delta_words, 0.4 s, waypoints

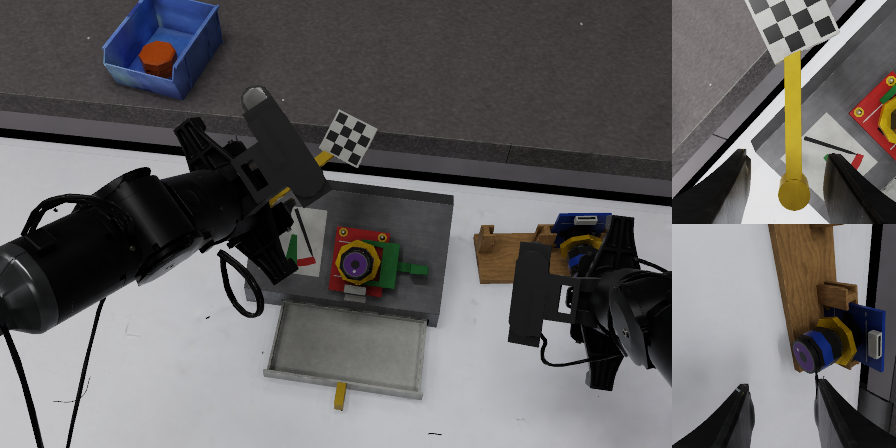R 256 645 372, 9 82 57, 13 -58 81, 31. L -63 546 431, 32 65 69, 55 47 -69, 38. Camera 758, 0 81 58, 100 0 0

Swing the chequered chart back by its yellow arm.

R right 0 tipaway 0 close 1 L right 8 up 2 away 2 tipnear 1 ccw 2 tipright 5 open 1
